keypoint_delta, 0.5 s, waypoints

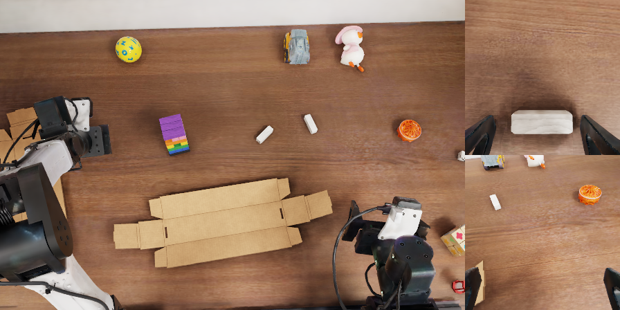R 291 779 190, 8 47 88, 99 4 -12, 100. L -338 879 388, -5 86 51, 100 0 10, 71. Camera 896, 0 93 37, 100 0 0

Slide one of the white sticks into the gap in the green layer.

R500500500 L504500501495500500505500501
